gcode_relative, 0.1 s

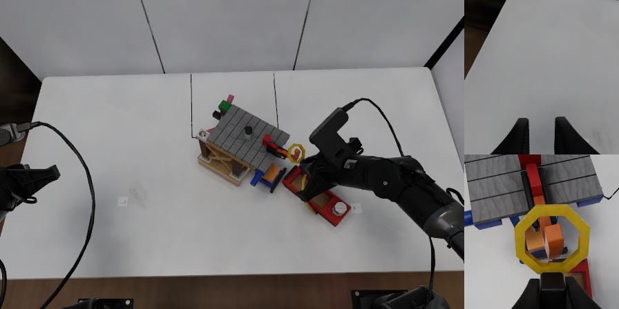R 282 -147 199, 44 40 -80, 68 -73 0, 14. L 238 378 313, 66 21 -72, 30 -95 0, 15. Camera 1 4 861, 43 1 -90, -3 -100 -2

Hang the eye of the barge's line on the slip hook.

T1 G91 G1 X0.0 Y0.0 Z0.0 A-0.6 B0.5 C0.0 S0.1
